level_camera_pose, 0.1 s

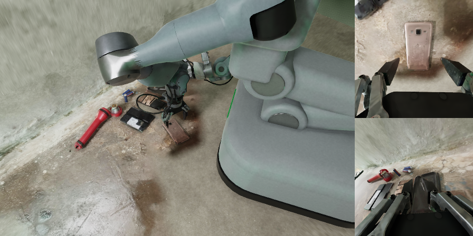R -62 951 1038, -94 33 5, 20 44 87, 22. L -5 956 764, 1 100 -1, 85 -1 53, 84. Camera 1019, 0 77 64, 100 0 0
R485738509406533505520544587022 L499739441501600499585499553084

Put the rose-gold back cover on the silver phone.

done
